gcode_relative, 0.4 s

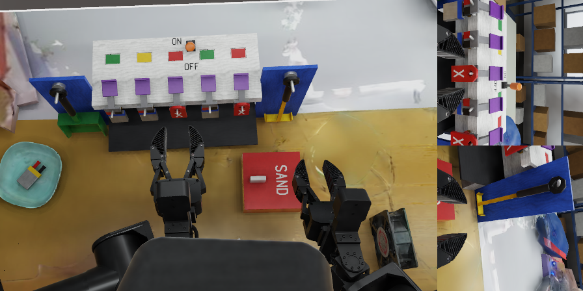R 311 -196 156, 86 3 -51, -3 -99 -10, 40. L 369 66 226, 96 1 -28, 1 -100 0, 41. Camera 96 1 1104, 27 -1 -96, -4 -100 0

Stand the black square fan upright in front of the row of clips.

T1 G91 G1 X-75.7 Y-92.1 Z-5.9 A-2.3 B6.9 C2.3 S41.3
T2 G91 G1 X0.0 Y0.0 Z0.0 A0.0 B0.0 C0.0 S41.3
